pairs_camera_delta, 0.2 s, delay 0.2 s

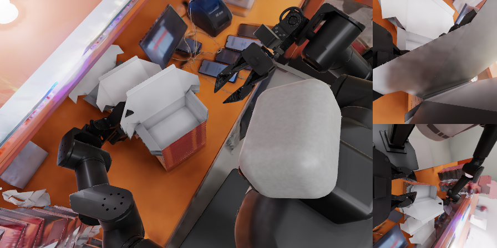R 98 -80 799, -66 62 43, -59 -77 23, 35. L -175 1 1065, 44 -14 89, 60 78 -18, 2. Camera 1032, 0 -40 -92

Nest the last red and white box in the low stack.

R: position x=+0 y=+0 z=+0 rotation rx=-0.1 ry=+0.0 rz=-0.1 grip=+1 | L: position x=-3 y=+1 z=-9 rotation rx=+0.0 ry=-0.6 rz=-1.3 grip=-2
